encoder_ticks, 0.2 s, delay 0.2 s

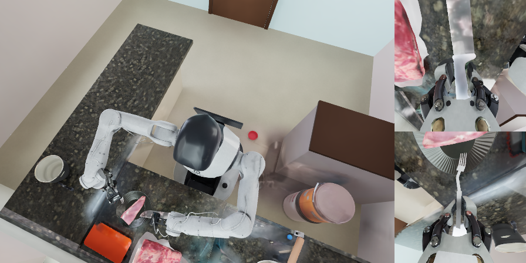R joints -108 16 104 -95 1 -44 67, 362 -456 146, 3 13 -99, 82 -57 -5, 10. L joints -10 -80 15 -83 -2 -11 -62, 392 -60 102, 0 -22 -97, -99 -14 3, 30. Camera 346 89 1456, -37 -15 -92, -38 93 0
822,2226,3231,965,2064,1551,2808,10,1934,1137,2216,1103,2023,1926,1348,30

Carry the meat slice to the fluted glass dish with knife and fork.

824,2227,3228,965,2064,1551,2806,0,1910,1203,2209,1029,2014,1931,1334,0
